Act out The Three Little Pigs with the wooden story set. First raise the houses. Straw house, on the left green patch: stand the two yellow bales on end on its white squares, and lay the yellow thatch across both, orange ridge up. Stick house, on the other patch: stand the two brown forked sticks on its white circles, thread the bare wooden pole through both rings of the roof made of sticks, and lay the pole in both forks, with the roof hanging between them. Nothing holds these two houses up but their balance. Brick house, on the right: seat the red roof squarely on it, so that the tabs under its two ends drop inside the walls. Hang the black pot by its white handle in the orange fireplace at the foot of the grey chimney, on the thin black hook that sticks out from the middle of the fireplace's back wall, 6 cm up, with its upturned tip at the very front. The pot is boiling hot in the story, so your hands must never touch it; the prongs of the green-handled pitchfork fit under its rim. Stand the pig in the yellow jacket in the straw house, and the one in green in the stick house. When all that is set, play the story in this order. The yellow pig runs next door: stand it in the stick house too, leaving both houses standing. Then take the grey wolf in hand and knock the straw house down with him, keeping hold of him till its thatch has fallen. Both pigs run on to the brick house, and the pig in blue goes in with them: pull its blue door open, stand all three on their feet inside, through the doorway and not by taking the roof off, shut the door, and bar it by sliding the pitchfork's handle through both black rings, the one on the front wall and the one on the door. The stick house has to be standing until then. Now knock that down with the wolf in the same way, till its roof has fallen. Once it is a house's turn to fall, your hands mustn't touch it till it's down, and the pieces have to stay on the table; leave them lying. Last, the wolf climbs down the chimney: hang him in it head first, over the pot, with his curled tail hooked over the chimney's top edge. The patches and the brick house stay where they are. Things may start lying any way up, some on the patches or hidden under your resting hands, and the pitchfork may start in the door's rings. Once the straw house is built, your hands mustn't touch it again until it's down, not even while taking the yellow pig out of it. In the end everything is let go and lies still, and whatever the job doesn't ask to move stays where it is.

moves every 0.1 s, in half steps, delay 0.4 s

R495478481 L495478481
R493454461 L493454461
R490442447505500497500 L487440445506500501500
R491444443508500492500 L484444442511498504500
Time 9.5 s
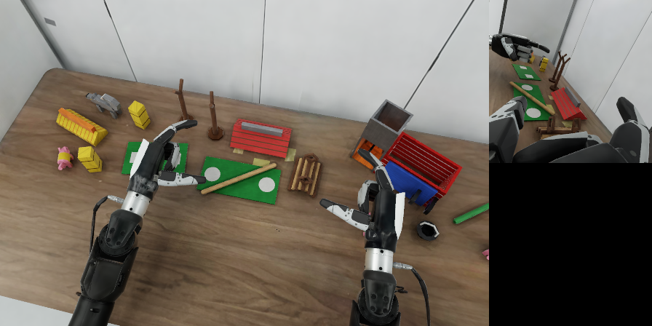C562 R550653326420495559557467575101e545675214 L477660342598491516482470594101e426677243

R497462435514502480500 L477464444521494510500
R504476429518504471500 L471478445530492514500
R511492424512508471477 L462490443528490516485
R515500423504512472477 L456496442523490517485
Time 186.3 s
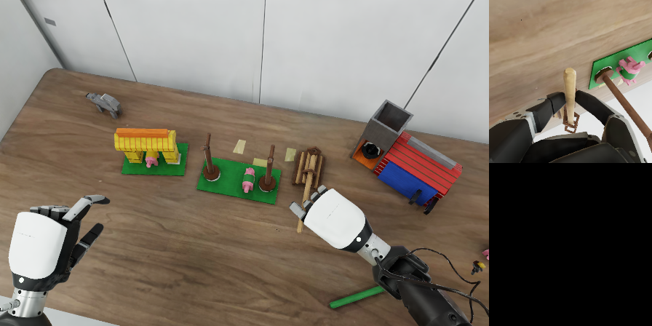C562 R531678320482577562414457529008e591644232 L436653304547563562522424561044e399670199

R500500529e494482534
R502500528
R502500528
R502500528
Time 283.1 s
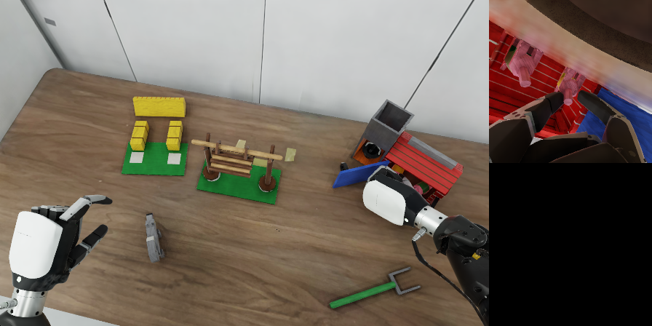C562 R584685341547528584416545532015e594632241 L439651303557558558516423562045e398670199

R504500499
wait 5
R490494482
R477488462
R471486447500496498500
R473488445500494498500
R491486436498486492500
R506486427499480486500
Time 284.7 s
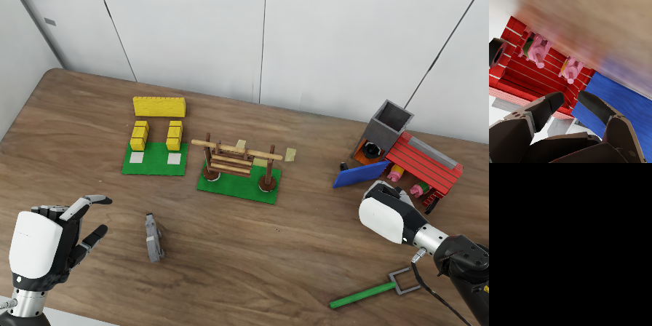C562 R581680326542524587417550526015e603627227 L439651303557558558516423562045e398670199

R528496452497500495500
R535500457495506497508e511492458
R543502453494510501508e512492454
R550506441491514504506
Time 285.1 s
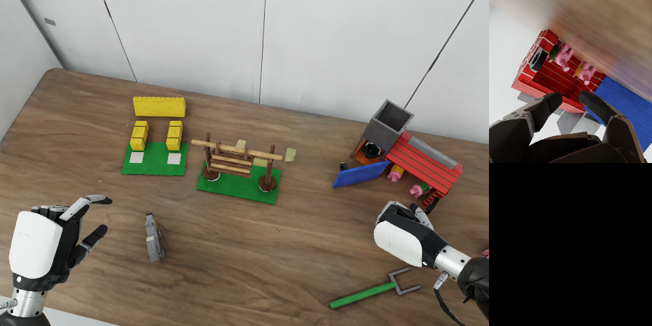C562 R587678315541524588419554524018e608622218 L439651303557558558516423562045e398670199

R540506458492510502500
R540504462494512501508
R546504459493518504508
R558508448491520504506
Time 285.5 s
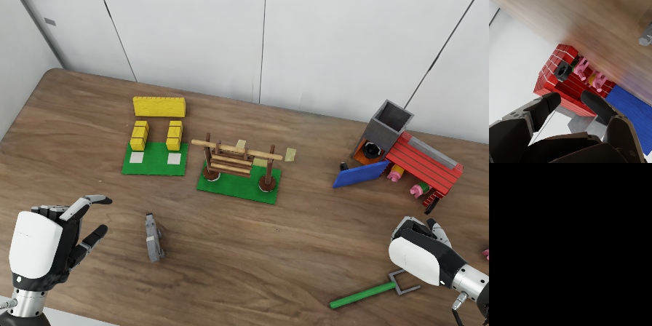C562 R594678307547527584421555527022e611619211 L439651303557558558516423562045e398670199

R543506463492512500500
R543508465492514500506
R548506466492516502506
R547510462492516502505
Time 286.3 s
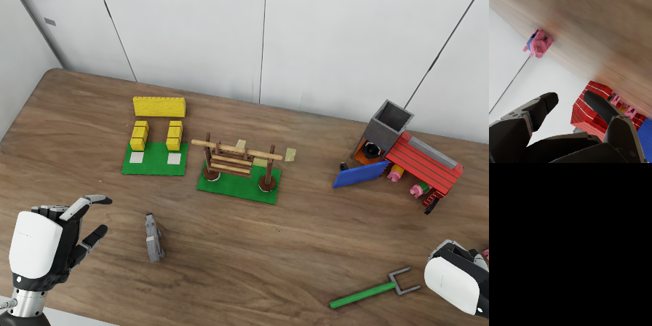C562 R609680294560535572424555536029e613613201 L439651303557558558516423562045e398670199

R524506490498506499500e498508492
R519506492e498508492
R515506492498504500500
R510508491
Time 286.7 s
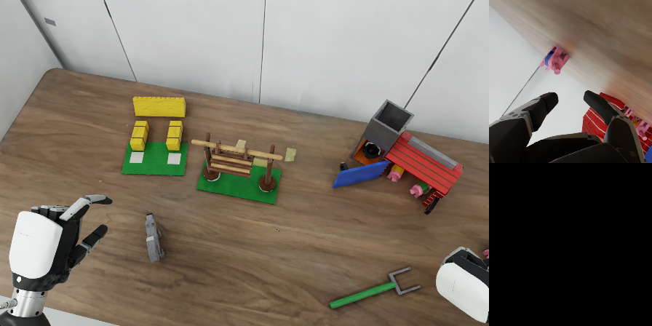C562 R615681291565536568428557539029e613612199 L439651303557558558516423562045e398670199

R511506493498502500500
R513506495498504499500
R507504496
R501504498
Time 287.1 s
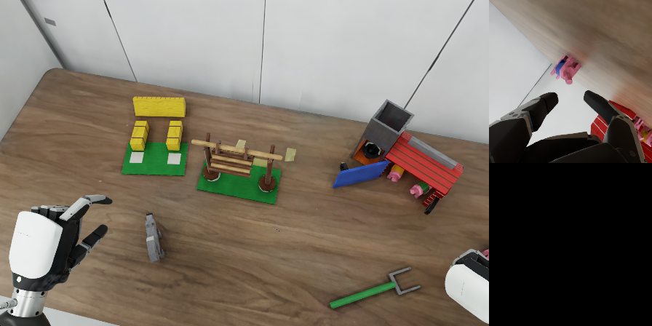C562 R618681290567535566429558541029e613612198 L439651303557558558516423562045e398670199

hold
hold
hold
R511506512
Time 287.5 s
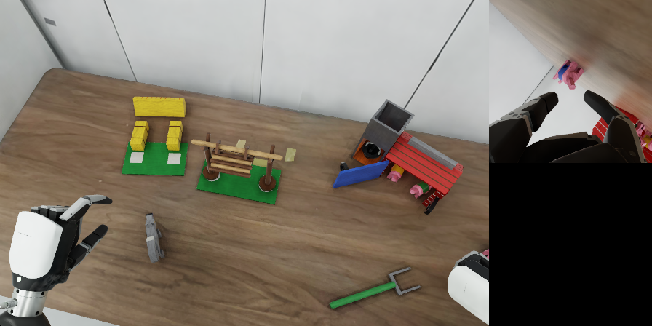C562 R620682289568536565430558541029e613613198 L439651303557558558516423562045e398670199

R519510520
R516510523
R510506524
R509506521
R508504519
R506504517
R504502518500496502500
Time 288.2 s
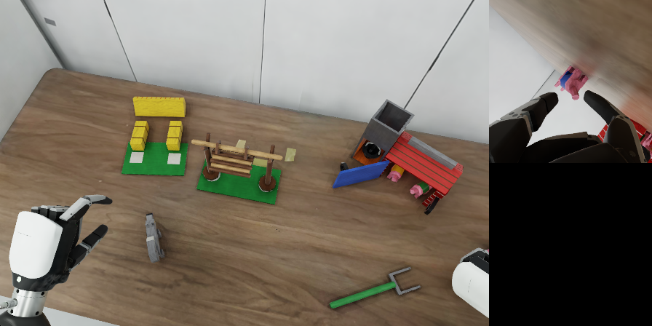C562 R624684292569536563431559542029e612615201 L439651303557558558516423562045e398670199

R500500516500496502482
R500498516500498500482
R497496513500498500491
R494498510
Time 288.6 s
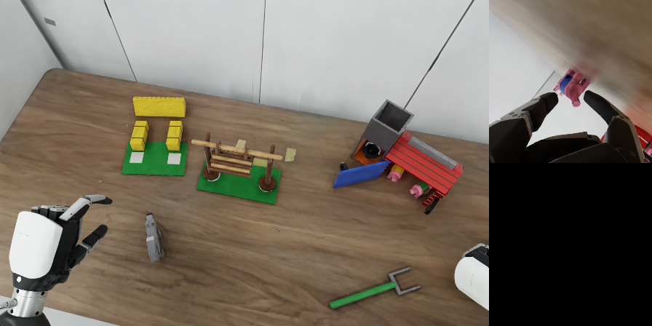C562 R626686294568537563430558541028e612617204 L439651303557558558516423562045e398670199

R496498507500498502486
R496500507500498502486
R495500505
R493500504
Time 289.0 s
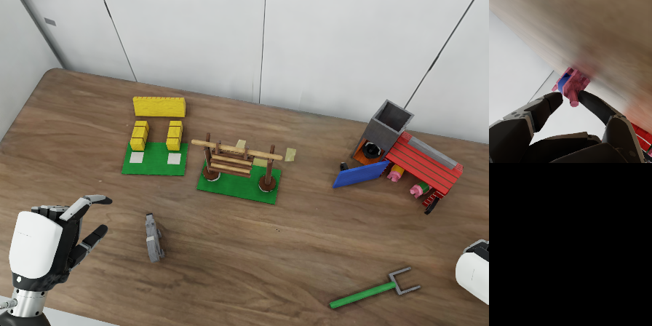C562 R627685296568536563430558542011e612618205 L439651303557558558516423562045e398670199

R493500504
R495500503
R495500503
R497500503
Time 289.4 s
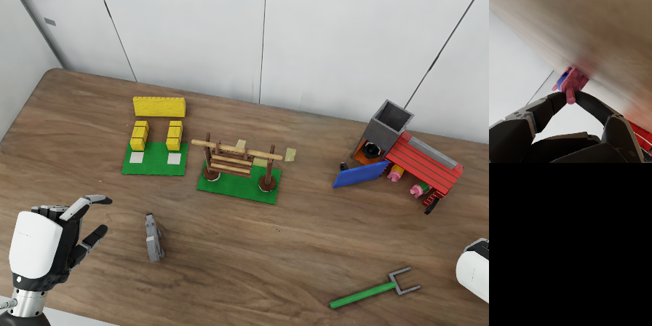C562 R627685296568536563430558542007e612618206 L439651303557558558516423562046e398670199

hold
hold
hold
R498480500
R500458500
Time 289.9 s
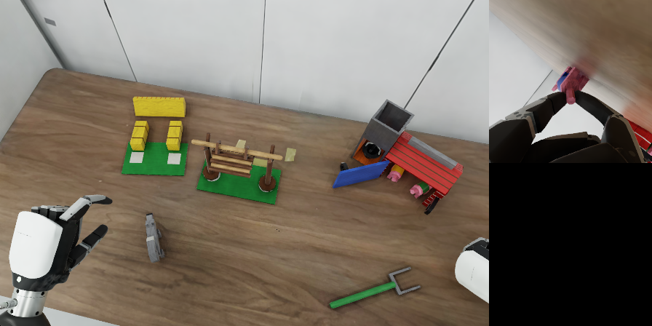C562 R627685297568537564430558541007e612618206 L439651303557558558516423562046e398670199

R490446502503496497498
R489438505507494494498
R463452507508484492498
R442466507506472490498
R432476508504466491498
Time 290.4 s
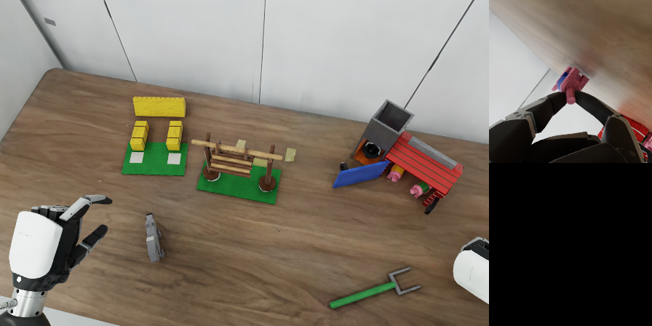C562 R624681296566538565428558539007e612615205 L439651303557558558516423562046e398670199

R428482508502464491498
R430484510504462489498
R431486512504462491498
R427490513503462493498
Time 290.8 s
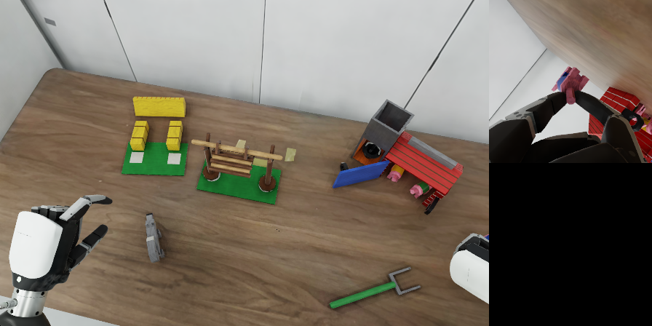C562 R614675298556532576426560530006e613611204 L439651303557558558516423562046e398670199

R426494515503462493498
R423500524501466496498
R425502532501470498498
R437502531502476500498
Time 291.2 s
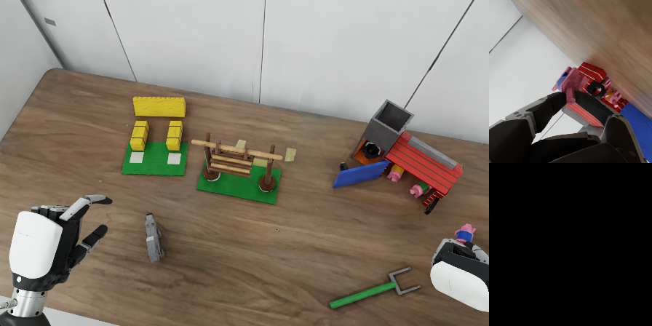C562 R602673298537529588425565511006e613611206 L439651303557558558516423562046e398670199

R451512544499492502498
R464520558495506505498
R465522562496510507498
R477512544499508506498
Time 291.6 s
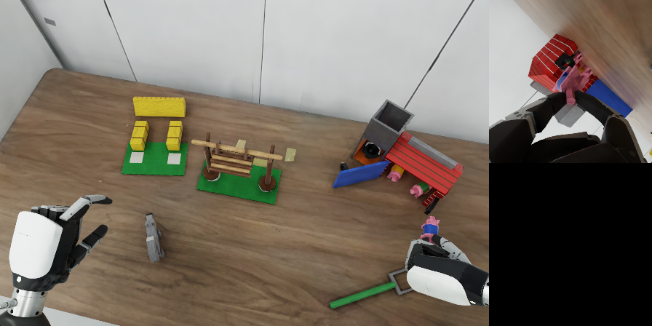C562 R587675303518529594425566494006e611614214 L439651303557558558516423562046e398670199

R491510539499514506498
R498512537497518505498
R502510536497518505498
R497506531499514504498
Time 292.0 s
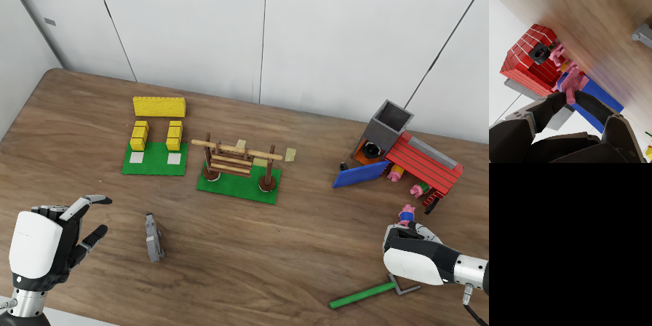C562 R580679311519532593423563494006e609619221 L439651303557558558516423562046e398670199

R500504527501512504498
R504502518500508502498
R506500515500510502498
R508500517500512502498
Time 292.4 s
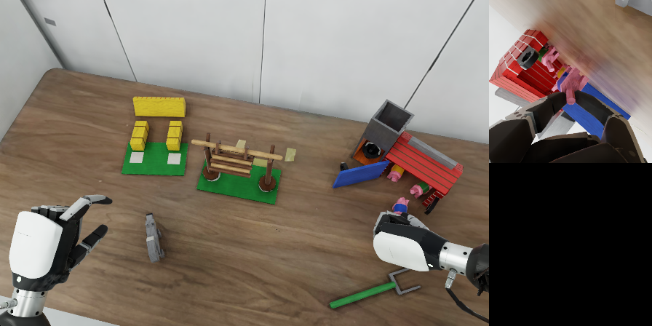C562 R580682316527536589420561500006e606622225 L439651303557558558516423562046e398670199

R506500519500512502498
R506502517500512502498
R506500517501512504498
R505500511500508502498
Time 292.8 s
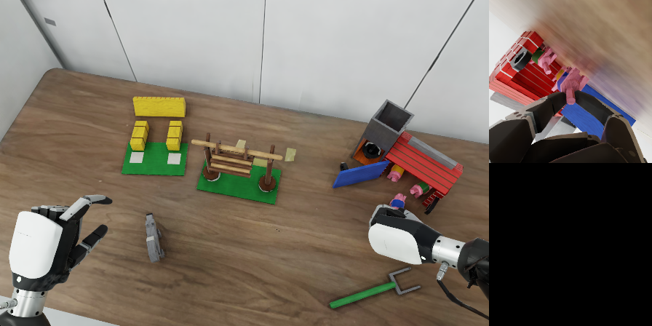C562 R580683319532537587420559504006e605623227 L439651303557558558516423562046e398670199

R506498507
R507496504
R507496504
R507496503
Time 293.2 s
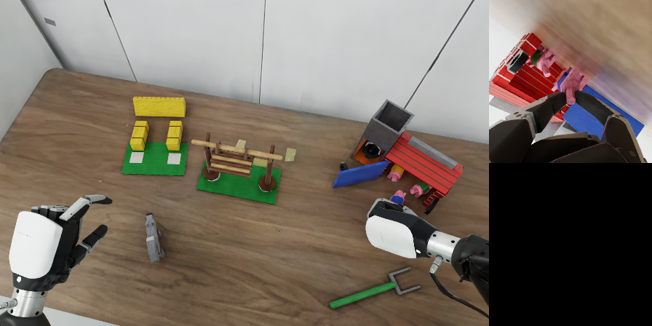C562 R580684321536538585419558509006e604624228 L439651303557558558516423562046e398670199

R507498503
R505498503
R502498501
hold
hold
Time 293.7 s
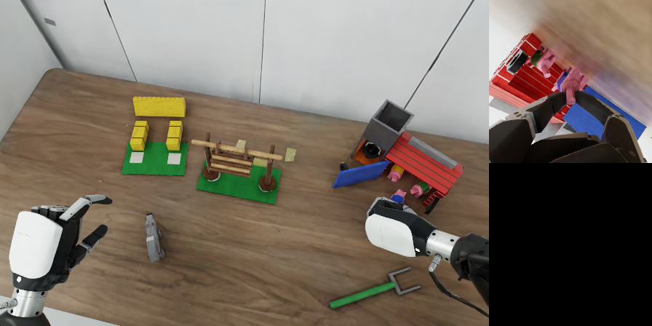C562 R580683322537537585419558509006e604625229 L439651303557558558516423562046e398670199

hold
hold
R506500507504502499498
R510498516506504499498
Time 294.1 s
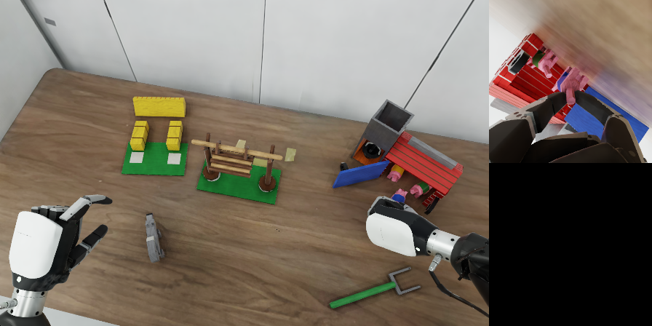C562 R581683322537537585419558510006e604625229 L439651303557558558516423562046e398670199

R513500522506504499498
R512502524
R512502526
R512502526
R510502526
R510502526
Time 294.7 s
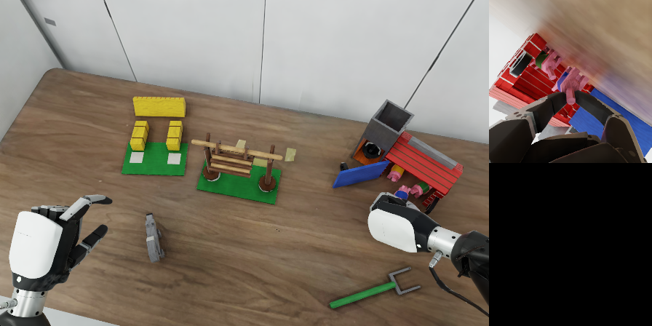C562 R584683326540535585420558514006e603626231 L439651303557558558516423562046e398670199

R510502526
R512502526
R512502524
R509502522
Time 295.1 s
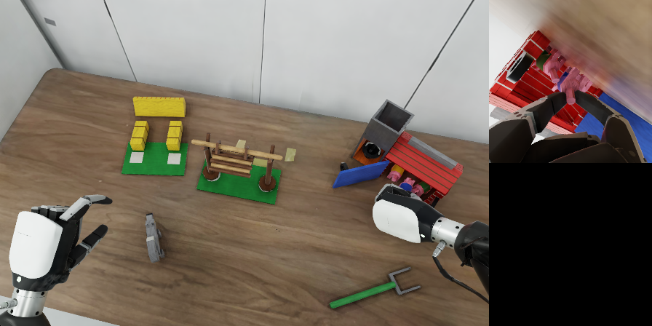C562 R587683330540534585420558515006e600626235 L439651303557558558516423562046e398670199

R506502517
R503504514
R503508512
R500508508
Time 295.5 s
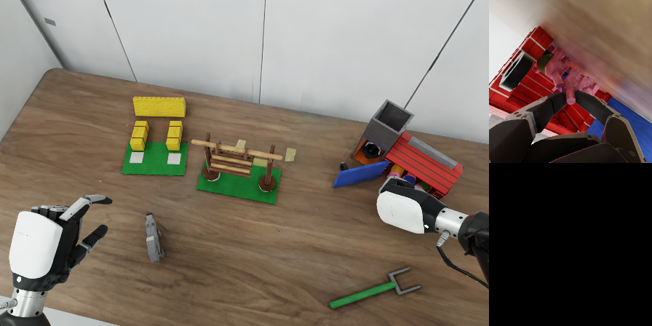C562 R590683335541534585420558515006e598626240 L439651303557558558516423562046e398670199

R499506504
R499504502
R498504500501498498514
R496504501500498498513
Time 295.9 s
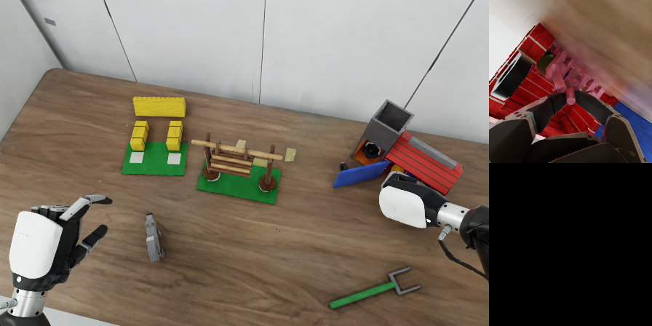C562 R591684337541534585420558515006e595627243 L439651303557558558516423562046e398670199

R496504499500498498508
R495504497
R498504499
R500504498
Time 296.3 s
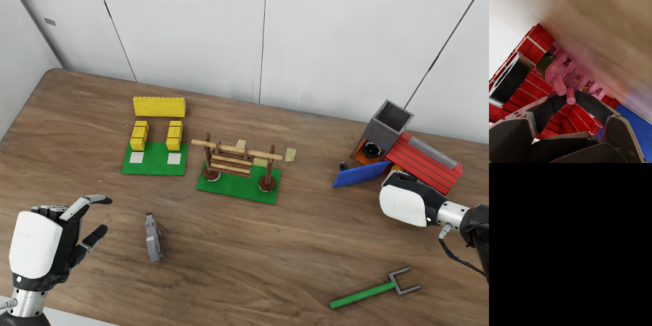C562 R591684338541534585420558515009e595627244 L439651303557558558516423562046e398670199

R501504494500498500509
R502504491500498500509
R503504493500500500506
R501504494
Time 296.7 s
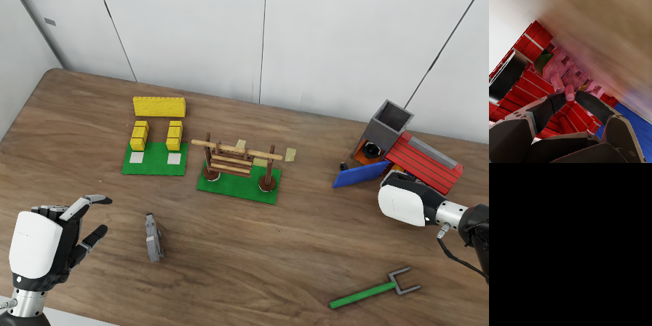C562 R591684338541534585420558515009e595627244 L439651303557558558516423562046e398670199

R501504496
R503502497
R503502497
R501502498
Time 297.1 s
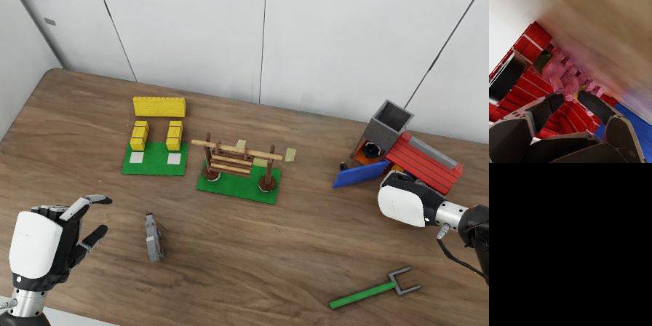C562 R590684337540533586420558515014e595627244 L439651303557558558516423562046e398670199

R503502497
hold
hold
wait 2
R489492480
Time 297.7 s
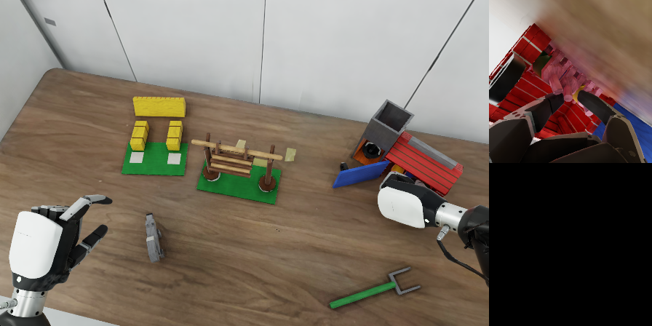C562 R591685337540533585420558515015e596627242 L439651303557558558516423562046e398670199

R481486461
R476484450
R477484452500502502500
R478482468508514506500
R479482480513522511500
R478482487516526515500
R476482487516528515500
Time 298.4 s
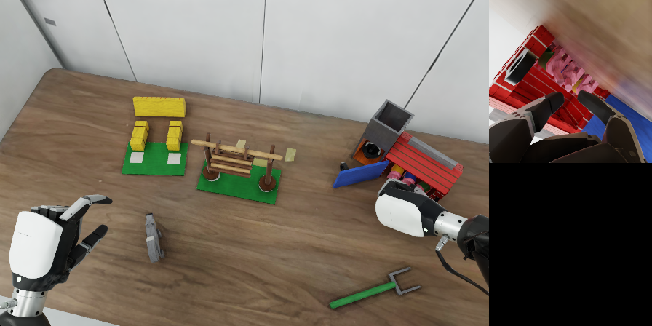C562 R587682330541533585421559516015e601626234 L439651303557558558516423562046e398670199

R477480489518528516510
R473478492518528516510
R474478494519528518517e492528481
R468476495519526520514e487530487
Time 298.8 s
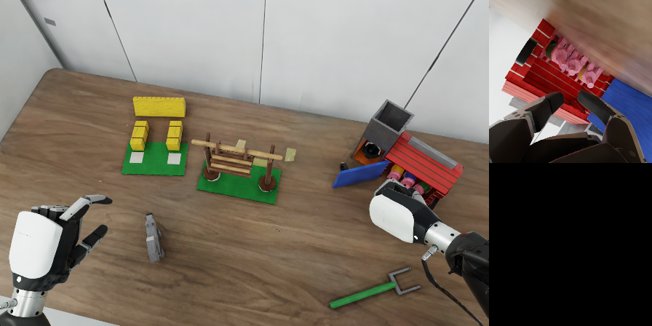C562 R584677329554527580421550537015e603629227 L439651303557558558516423562046e398670199

R469474497517526521519
R470478497515526521514
R469478499517526521519
R467478501518528523515
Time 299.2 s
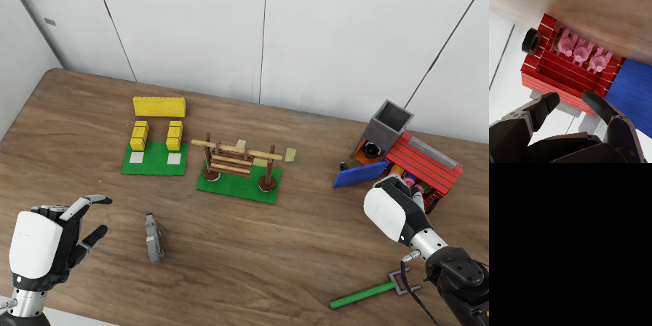C562 R582671328568522570427536559030e601634222 L439651303557558558516423562046e398670199

R464482504514530524522
R463482507513530522517
R457484510508530519524
R456488512506532519518
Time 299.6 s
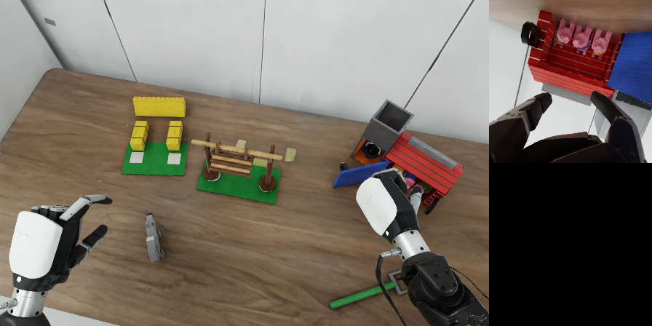C562 R579666329579526556439518577054e596643223 L439651303557558558516423562046e398670199

R453488517502532516521
R452486522499532515515
R463486517500518508509
R467488518497516507500
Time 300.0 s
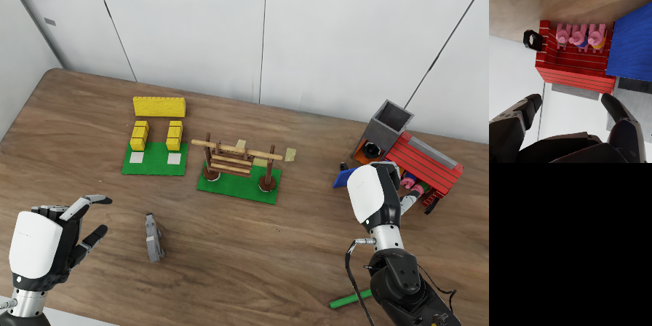C562 R575664329586532539456509589077e587650228 L439651303557558558516423562046e398670199

R476494512493522506500
R476494514493520506500
R469494515491518506500
R476496512489520505500
